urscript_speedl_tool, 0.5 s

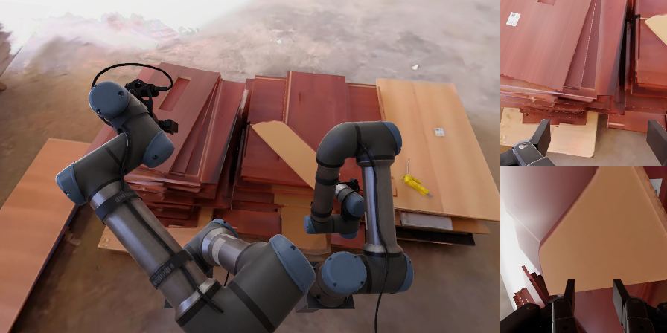R 340 1154 680, -22 58 79, -4 80 -60, 36. L -289 675 559, 0 89 46, 100 1 -1, 87. Camera 1285, 0 84 54, 100 0 0

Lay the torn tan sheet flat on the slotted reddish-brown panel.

speedl(in_tool([0.011, 0.155, -0.001, 0.59, -0.12, -0.33]), a=5) # right
rq_move(132) # right
speedl(in_tool([0.000, 0.000, 0.000, 0.00, 0.00, 0.00]), a=5) # left
rq_move(0) # left
